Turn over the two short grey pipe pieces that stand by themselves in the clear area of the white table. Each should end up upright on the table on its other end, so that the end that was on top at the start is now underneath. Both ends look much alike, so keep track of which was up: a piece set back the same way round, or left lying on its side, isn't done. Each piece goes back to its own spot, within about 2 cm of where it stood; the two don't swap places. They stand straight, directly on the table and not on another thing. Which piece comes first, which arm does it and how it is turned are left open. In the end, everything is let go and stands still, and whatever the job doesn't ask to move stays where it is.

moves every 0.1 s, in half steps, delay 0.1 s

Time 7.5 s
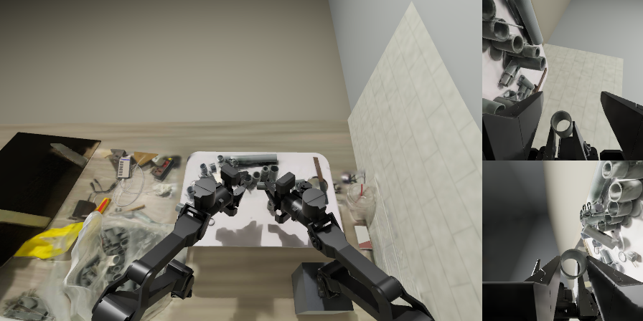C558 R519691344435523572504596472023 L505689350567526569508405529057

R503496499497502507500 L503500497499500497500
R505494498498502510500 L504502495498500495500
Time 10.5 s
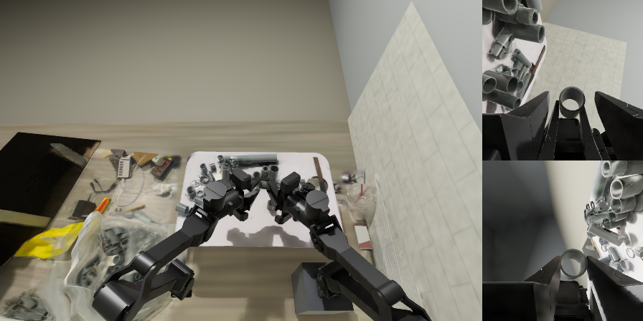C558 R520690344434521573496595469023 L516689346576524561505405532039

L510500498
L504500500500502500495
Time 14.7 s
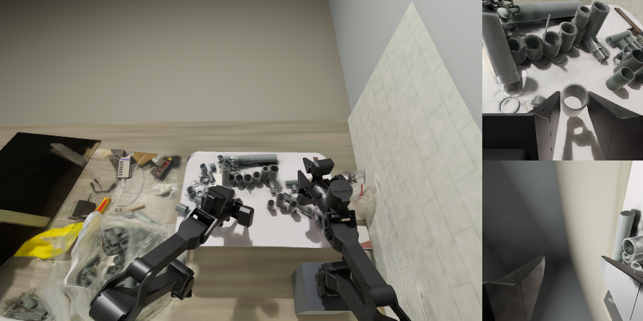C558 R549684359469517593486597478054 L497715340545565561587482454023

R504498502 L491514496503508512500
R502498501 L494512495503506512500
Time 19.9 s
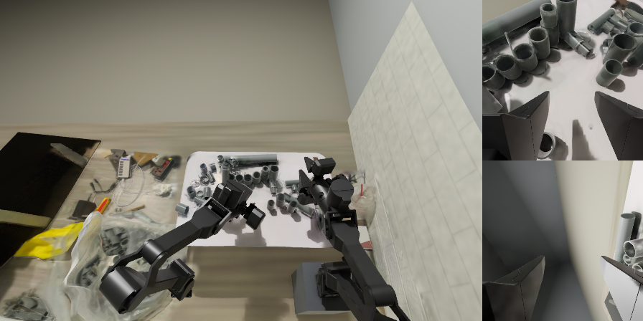C558 R550683359469517594486597478054 L515715341549570551573498432044

L597504485500524500500
L543502493500510500500
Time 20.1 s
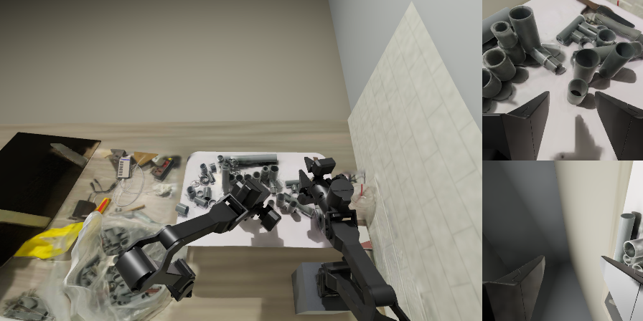C558 R550683359469517594486597478054 L526715339554571546566499425044

L509500500
hold
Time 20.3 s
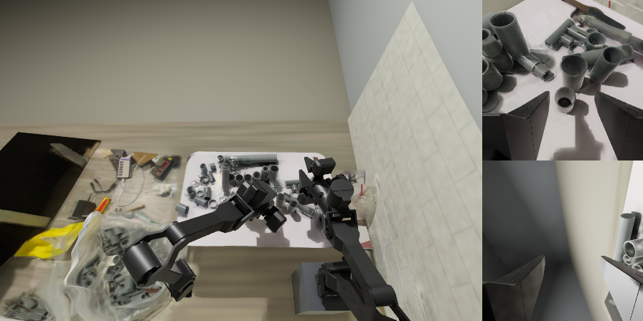C558 R550683359469517594486597478054 L527715339554571546566499425044

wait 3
L501504503
L502510505
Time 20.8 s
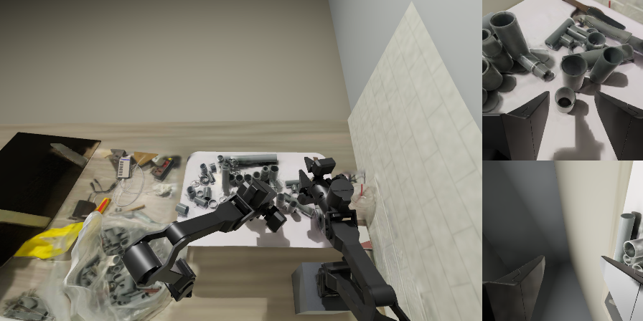C558 R550683359469517594486597478054 L527715339554571546566499425044

L503520508
L502524510
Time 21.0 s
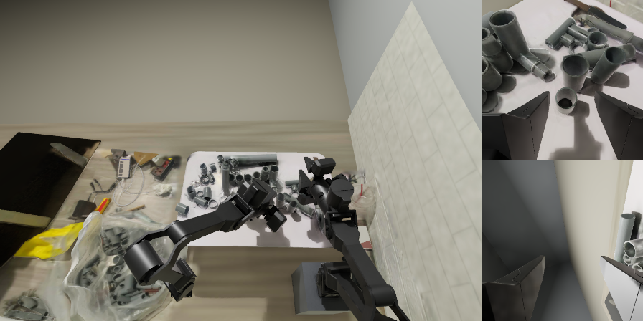C558 R550683359469517594486597478054 L527717340554570546566499425044

L503526508500498500496
L505526509
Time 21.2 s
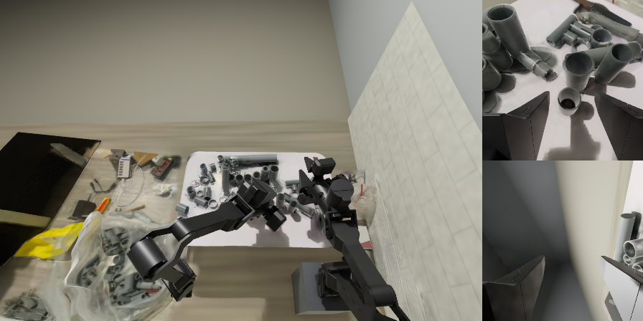C558 R550683359469517594486597478054 L527720341554570546566499425043

L504526506500498500495
L503522503
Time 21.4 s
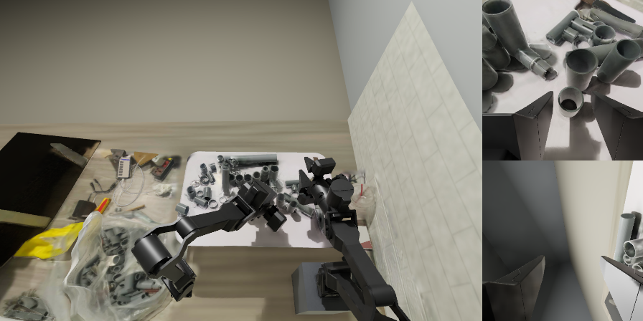C558 R550683359469517594486597478054 L528722342554570547566499425039

L499516502
L500510500
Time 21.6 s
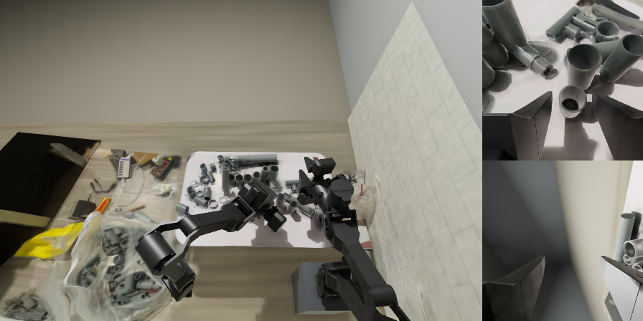C558 R550683359469517594486597478054 L528724342553570547567499426039

L498506499500500500495
L500502500500500500495
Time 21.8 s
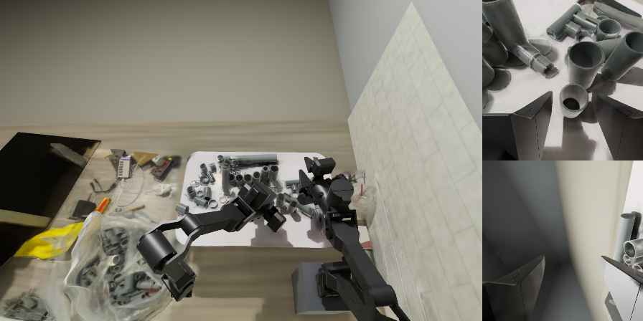C558 R550683359469517594486597478054 L528724342553570547567499426035

L500504500500500500492
L500500500500500500492
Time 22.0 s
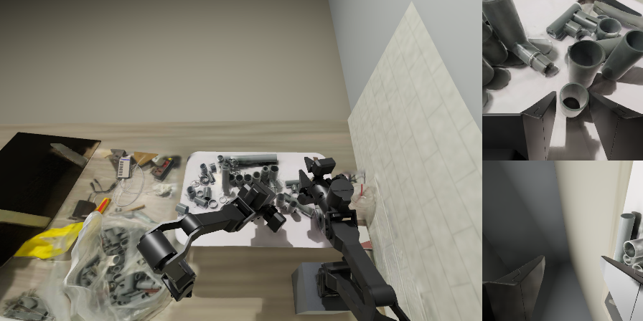C558 R550683359469517594486597478054 L528725342553570547567499426031

L500500500500500500495
L500500500500500500492
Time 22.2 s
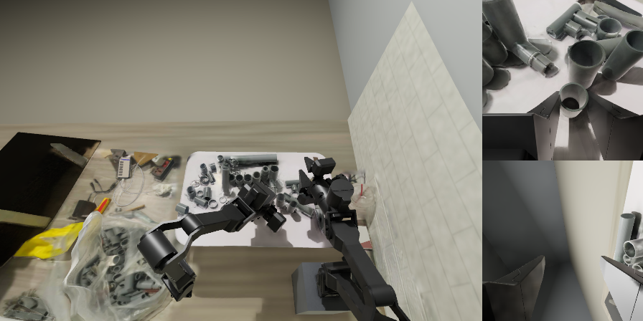C558 R550683359469517594486597478054 L528725342553570547567499426024

L500492500500500500492
L500482500500500500492
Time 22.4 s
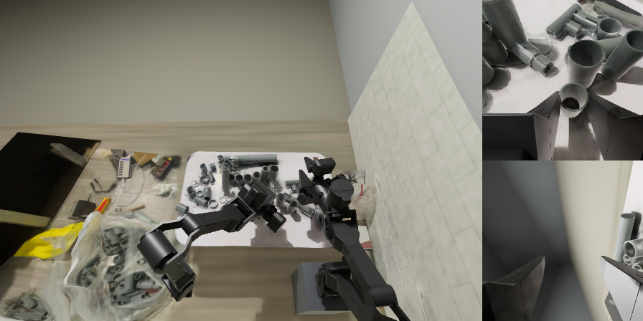C558 R550683359469517594486597478054 L528724342553571547567499426022

R493502497 L500472500497496497492
R490502493500498500500 L499470502495494491495
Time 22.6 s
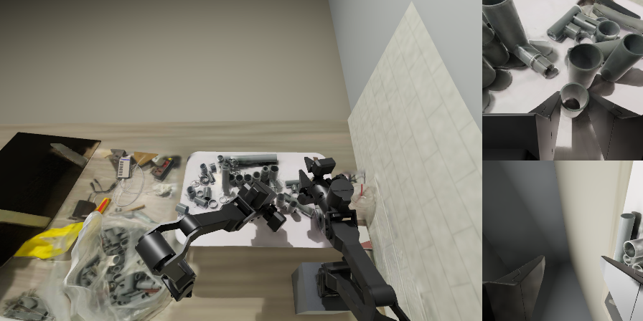C558 R549683359469517593486597478054 L528722342553571547567498426022

R482504487500492500500 L499470502493490486495
R480504486498490499500 L498470504491486482506
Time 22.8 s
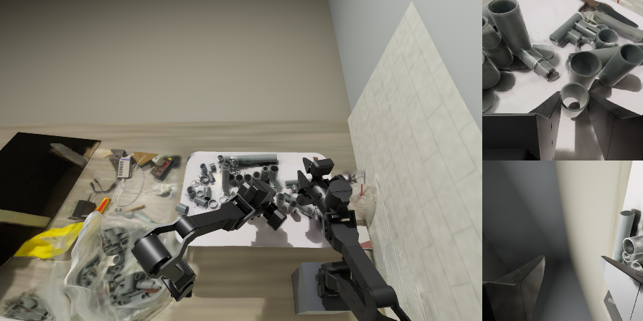C558 R548684358468517593486597478054 L527719343554569547570494429022

R476506485498490499500 L497472503487480476500
R477506483497490501500 L496474505486478474500
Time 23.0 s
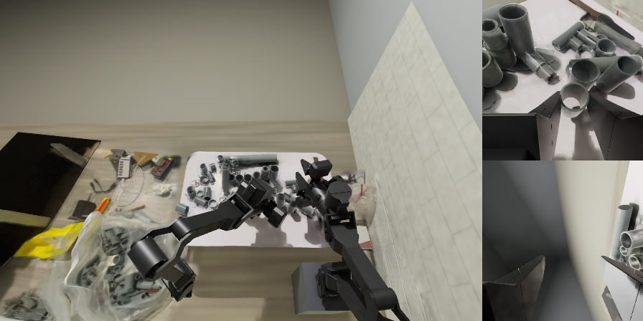C558 R545684356464518592487596476054 L527716343556567548574486434022

R477506483499490502500 L494478504485478471500
R477506483497490501500 L494480504483478470500
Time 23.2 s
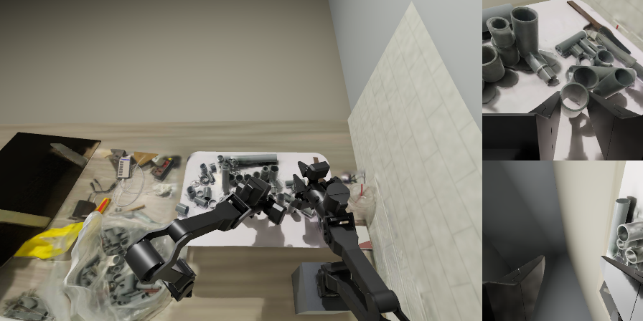C558 R543685355461518590488596475054 L527714343558564550577475441022

R477506483498490499500 L494482504483480470500
R478506481498490499500 L494482504483480470500
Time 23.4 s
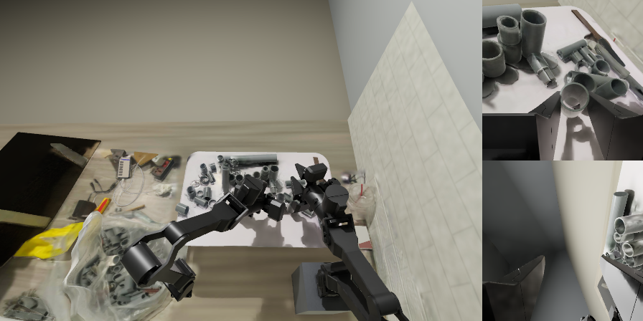C558 R541686353458519589489596474054 L526712344561561551578463450022

R480508482498490499500 L494482504483480470500
R482508483497490501500 L495482502483480470500
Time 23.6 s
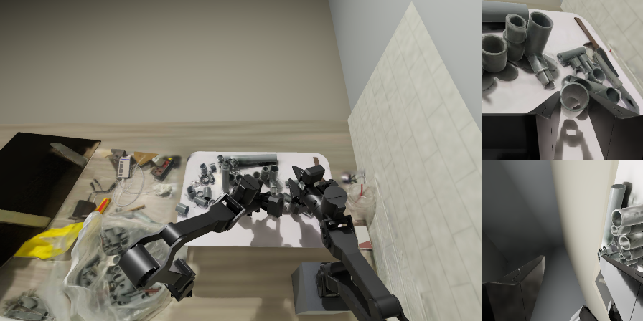C558 R539686351455519587489596473054 L525710345563558552578453458022

R484504486500492500500 L495480502483482470500
R487504490500494500500 L493482501483482470500
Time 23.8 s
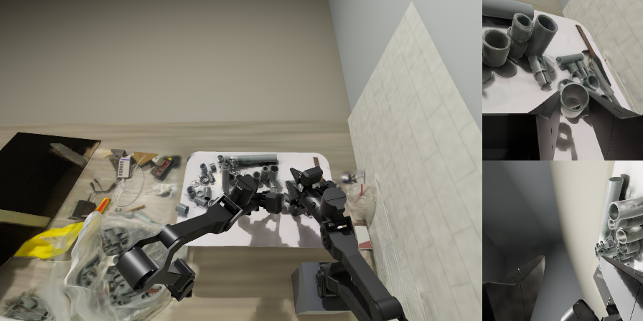C558 R537687350452519586490596473054 L525708345565554553575443466022

R493504492498496499500 L491480500481484469500
R493502492 L490480502481484469500
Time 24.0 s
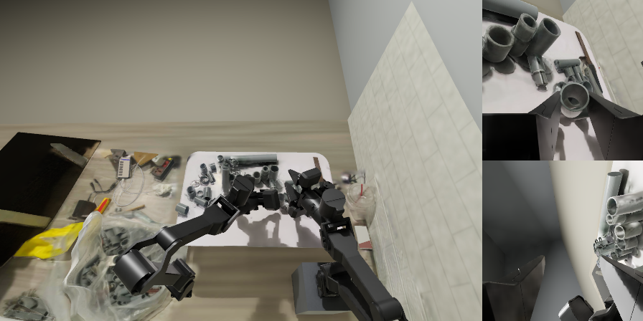C558 R536687349451520585490596472054 L524706345567551554570434475022

R494502495500496500500 L491480500481484469500
R494502495 L494478499483484470500
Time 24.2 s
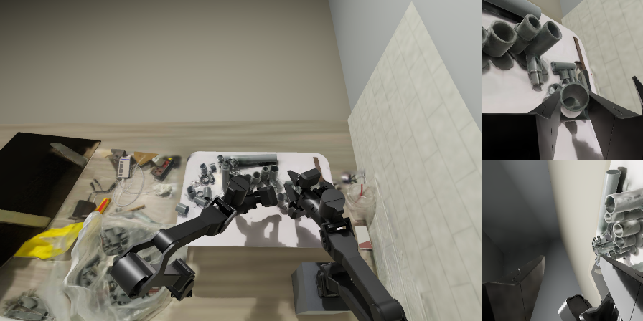C558 R535687348450520584491596472054 L523704345569547555564425484022

R495504496500498500500 L492476498481486469500
R491502491498496499500 L492476498481486469500
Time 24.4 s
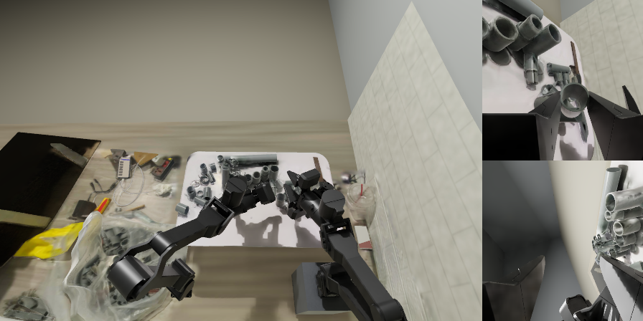C558 R535687348449520584491596472054 L522702346571544556557418492022

R495500496 L496484500489492482500
R495500496500496500500 L496486498490494484500
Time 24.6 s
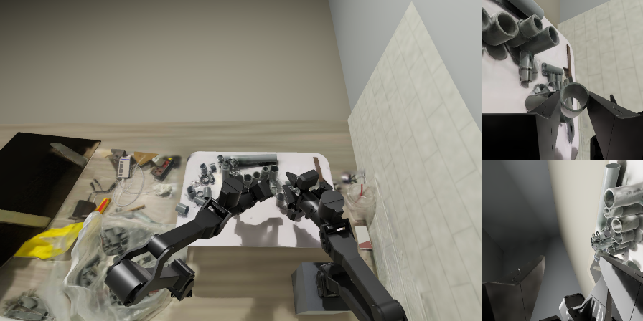C558 R534688347448521583492595471054 L521700346572541557550413499022

R495500496 L494484499487492481500
R495500496 L495484497489492482500
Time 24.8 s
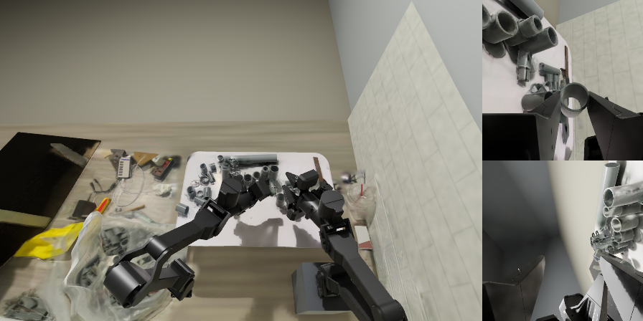C558 R534688347447520583492595471054 L521699346572539557545411504022

R495502496 L495486497489494482500
R497502497500498500500 L494486499491494482500
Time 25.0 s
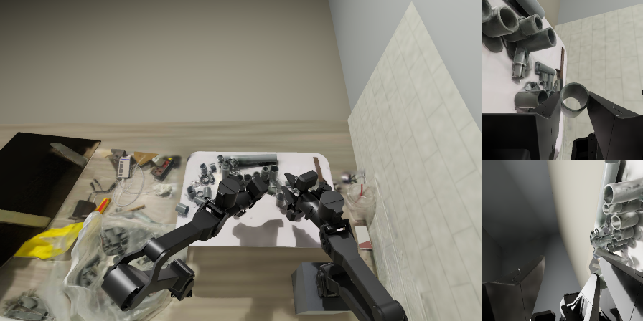C558 R534688346447520582492595471054 L520697345573537558540409507022

R497502497 L494484499489494482500
L496488498492496488500
